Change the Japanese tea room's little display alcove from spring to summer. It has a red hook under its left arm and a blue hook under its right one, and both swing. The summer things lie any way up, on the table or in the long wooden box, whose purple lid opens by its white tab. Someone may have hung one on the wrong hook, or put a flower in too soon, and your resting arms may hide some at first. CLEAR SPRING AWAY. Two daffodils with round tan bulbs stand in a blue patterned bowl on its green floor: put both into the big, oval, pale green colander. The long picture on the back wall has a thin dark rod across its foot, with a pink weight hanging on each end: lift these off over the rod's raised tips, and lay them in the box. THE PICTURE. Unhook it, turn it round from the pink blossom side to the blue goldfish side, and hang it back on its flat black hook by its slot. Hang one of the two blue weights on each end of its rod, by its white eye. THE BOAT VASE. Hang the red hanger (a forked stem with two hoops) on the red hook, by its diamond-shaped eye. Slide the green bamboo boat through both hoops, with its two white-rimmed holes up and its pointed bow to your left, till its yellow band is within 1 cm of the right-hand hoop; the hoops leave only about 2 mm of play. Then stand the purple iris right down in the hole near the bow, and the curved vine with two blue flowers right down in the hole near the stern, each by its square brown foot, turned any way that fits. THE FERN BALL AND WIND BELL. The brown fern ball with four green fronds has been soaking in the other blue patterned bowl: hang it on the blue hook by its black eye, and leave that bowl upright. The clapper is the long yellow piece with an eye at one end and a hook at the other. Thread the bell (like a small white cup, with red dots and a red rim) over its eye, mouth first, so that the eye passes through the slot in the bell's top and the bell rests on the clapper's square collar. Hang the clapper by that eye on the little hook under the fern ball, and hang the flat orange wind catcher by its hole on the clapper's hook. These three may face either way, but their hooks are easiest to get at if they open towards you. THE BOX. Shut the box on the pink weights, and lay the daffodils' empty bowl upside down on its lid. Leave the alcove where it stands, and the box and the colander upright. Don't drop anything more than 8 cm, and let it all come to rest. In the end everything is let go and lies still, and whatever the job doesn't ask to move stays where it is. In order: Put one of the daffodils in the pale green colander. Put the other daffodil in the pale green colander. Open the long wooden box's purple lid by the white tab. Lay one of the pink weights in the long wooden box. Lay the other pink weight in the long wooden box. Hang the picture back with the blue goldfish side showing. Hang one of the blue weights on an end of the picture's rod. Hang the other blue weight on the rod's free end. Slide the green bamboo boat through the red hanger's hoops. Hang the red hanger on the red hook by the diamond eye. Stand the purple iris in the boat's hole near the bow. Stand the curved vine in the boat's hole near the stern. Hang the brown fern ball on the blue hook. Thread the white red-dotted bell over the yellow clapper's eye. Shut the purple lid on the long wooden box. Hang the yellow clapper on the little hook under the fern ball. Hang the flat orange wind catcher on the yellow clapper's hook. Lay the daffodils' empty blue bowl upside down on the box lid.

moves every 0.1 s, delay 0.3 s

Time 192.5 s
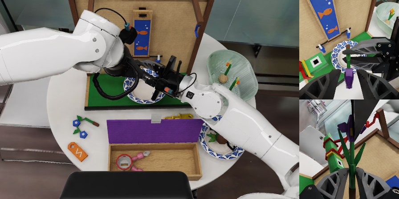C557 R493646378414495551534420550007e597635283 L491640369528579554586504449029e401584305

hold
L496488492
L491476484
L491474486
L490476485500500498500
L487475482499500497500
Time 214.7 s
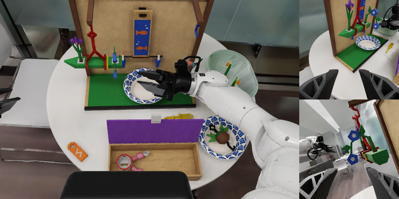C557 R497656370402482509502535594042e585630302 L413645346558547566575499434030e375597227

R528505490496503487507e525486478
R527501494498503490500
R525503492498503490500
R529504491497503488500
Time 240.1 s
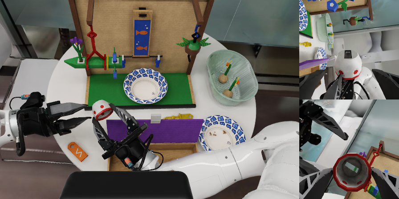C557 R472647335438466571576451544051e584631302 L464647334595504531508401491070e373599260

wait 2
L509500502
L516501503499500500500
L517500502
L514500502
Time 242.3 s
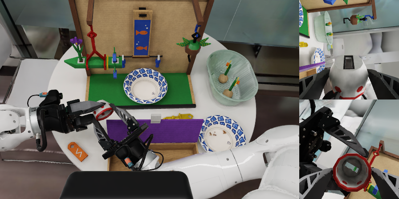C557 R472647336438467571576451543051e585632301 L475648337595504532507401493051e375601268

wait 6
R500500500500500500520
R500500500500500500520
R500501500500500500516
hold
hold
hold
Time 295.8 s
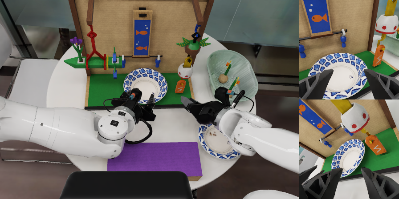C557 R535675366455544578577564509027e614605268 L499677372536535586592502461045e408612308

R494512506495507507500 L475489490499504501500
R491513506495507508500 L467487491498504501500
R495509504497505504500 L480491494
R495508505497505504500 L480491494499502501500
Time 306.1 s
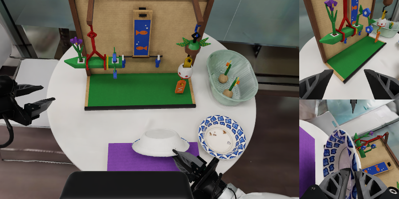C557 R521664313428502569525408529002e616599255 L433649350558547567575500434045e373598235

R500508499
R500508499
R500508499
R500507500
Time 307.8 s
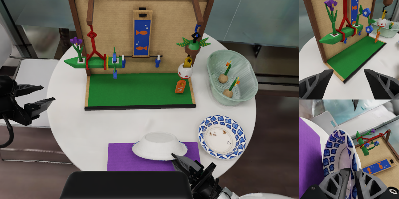C557 R522672313428497570530409527002e615607261 L433649350558547567575500434045e373598235

R501512489
R501512490498500500500
R501512491498500499509
R501512492498500500510
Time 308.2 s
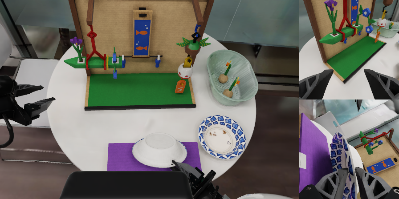C557 R522677309428499570531410530004e614611262 L433649350558547567575500434045e373598235

R501513492498500500510
R501514493498500500506
R501514494498500500507
R501513494498500500505
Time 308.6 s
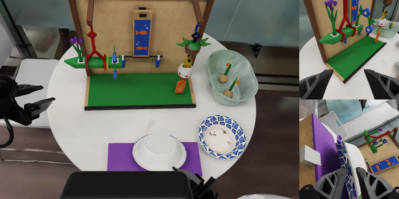C557 R523683305428502570530410533014e614613263 L433649350558547567575500434045e373598235

R501508496
R501507498499500501506
R501508499499500501506
R500508499
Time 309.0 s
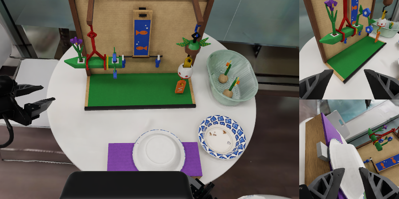C557 R524688303428504570529411535020e613617264 L433649350558547567575500434045e373598235

R500505499
R500505499499500500527
R500506499499500500527
R500506499499500500514
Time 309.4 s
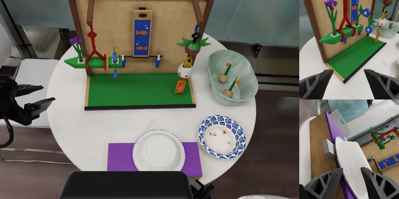C557 R524690303428504570530411535026e612619264 L433649350558547567575500434045e373598235

R500505499
R500503499
hold
hold
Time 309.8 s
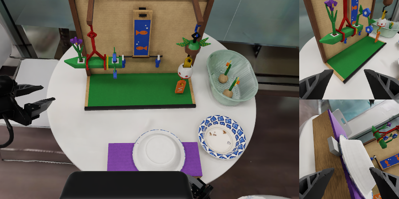C557 R524693302429505570530412536052e612620265 L433649350558547567575500434045e373598235

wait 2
R509499491
R518498482
R524495477
R522492478
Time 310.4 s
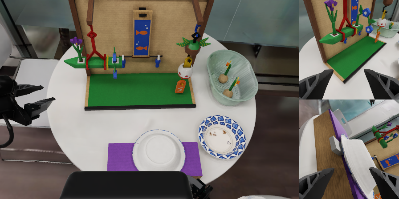C557 R525692301429504570531412536052e612619264 L433649350558547567575500434045e373598235

R514494486
R510476489
R511456488
R508470493
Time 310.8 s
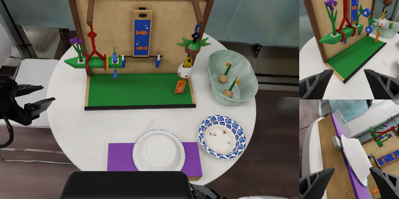C557 R534691293429505570529412537052e614612260 L433649350558547567575500434045e373598235

R502491499
R499499501
hold
hold
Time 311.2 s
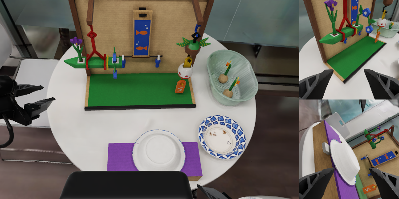C557 R537680290429505570530412537052e616603256 L433649350558547567575500434045e373598235

hold
hold
hold
hold
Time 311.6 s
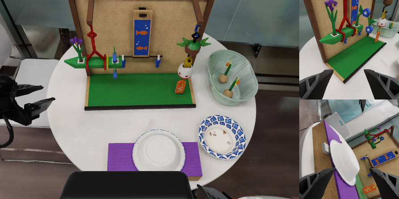C557 R537680290429505570530412537052e616603256 L433649350558547567575500434045e373598235

hold
hold
hold
hold
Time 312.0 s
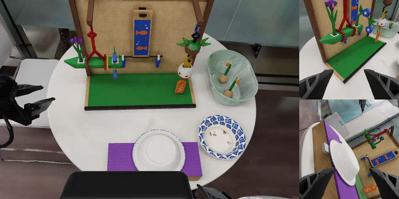C557 R537680290429505570530412537052e616603256 L433649350558547567575500434045e373598235

hold
hold
hold
hold
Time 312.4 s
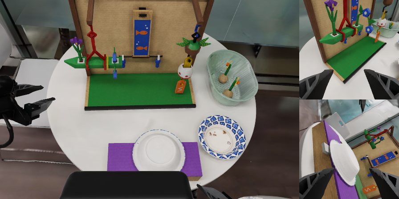C557 R537680290429505570530412537052e616603256 L433649350558547567575500434045e373598235

done
